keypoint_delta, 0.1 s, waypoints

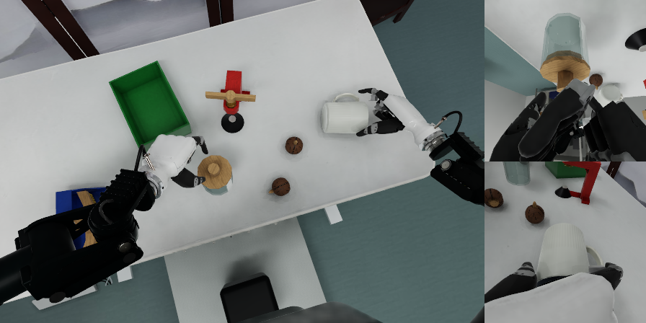R 287 744 331, -83 55 10, 0 -17 98, 90, tips -18 115 191, -9 204 182, -25 143 149, -46 147 143, -68 151 138. L -83 670 180, 64 76 -6, 9 0 100, 51, tips 43 108 189, 43 193 192, 49 130 148, 69 135 140, 89 138 129. Camera 810, 0 96 27, 100 0 0

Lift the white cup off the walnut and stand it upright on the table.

R487522500501501493500501504t500501500i500499500 L500500500500500495500500504t500499500i500501500
